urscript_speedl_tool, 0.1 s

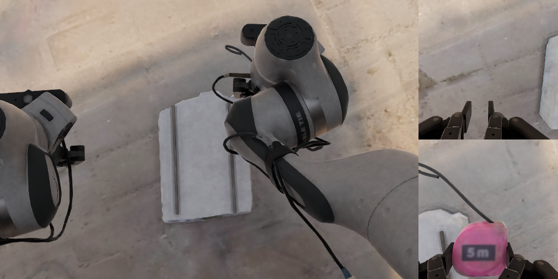R 117 1038 252, 2 100 0, 100 -2 -4, 68. L -282 971 113, 0 100 -1, 100 0 7, 26. Camera 1180, 0 99 16, 100 0 0

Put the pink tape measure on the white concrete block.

speedl(in_tool([-0.105, -0.094, -0.001, 0.01, 0.04, 0.29]), a=5) # right
rq_move(176) # right
speedl(in_tool([-0.006, -0.041, -0.016, 0.00, 0.00, 0.00]), a=5) # left
rq_move(180) # left
